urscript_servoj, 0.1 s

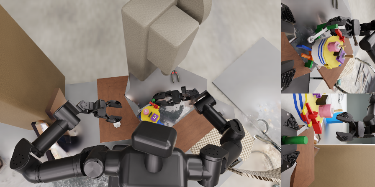R joints -38 -45 63 -81 -46 -18 64, 378 -22 125, -19 97 -16, 98 19 0, 17. L joints 59 75 42 -134 41 11 -52, 277 179 183, 8 -82 -57, -100 -9 0, 54. Camera 20 58 1302, 32 1 -95, 6 -100 1
servoj([-0.6696, -0.7826, 1.0971, -1.4187, -0.7946, -0.3098, 1.1130]) # right
rq_move(204) # right
servoj([1.0296, 1.3052, 0.7313, -2.3404, 0.7242, 0.1935, -0.9007]) # left
rq_move(87) # left

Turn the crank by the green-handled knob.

servoj([-0.7012, -0.7386, 1.0932, -1.3573, -0.7905, -0.2993, 1.1313]) # right
rq_move(255) # right
rq_move(86) # left
